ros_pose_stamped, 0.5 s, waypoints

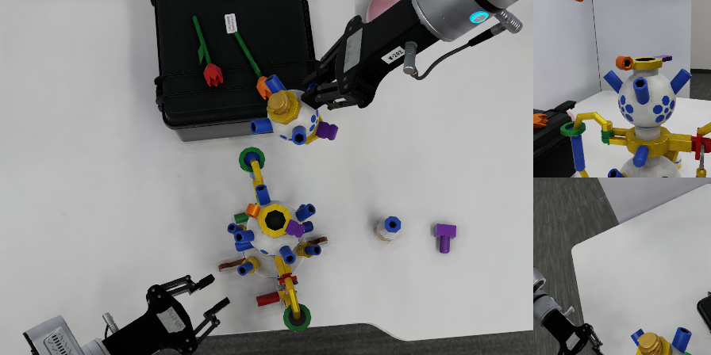R 402 -32 401, -14 62 -77, 93 -19 -32, 13. L 241 93 161, 51 -82 -27, -85 -52 -2, 29. Camera 160 27 977, 27 -1 -96, -5 -100 0
right_pose: {position: {x: 0.4024, y: -0.0318, z: 0.4009}, orientation: {x: -0.759, y: -0.557, z: -0.137, w: 0.308}}
right_gripper: {position: 0.0133}
left_pose: {position: {x: 0.2409, y: 0.0926, z: 0.1606}, orientation: {x: 0.692, y: -0.395, z: 0.532, w: 0.286}}
left_gripper: {position: 0.0290}

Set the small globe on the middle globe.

right_pose: {position: {x: 0.3636, y: -0.0039, z: 0.3405}, orientation: {x: -0.798, y: -0.496, z: -0.058, w: 0.337}}
right_gripper: {position: 0.0000}
left_gripper: {position: 0.0301}
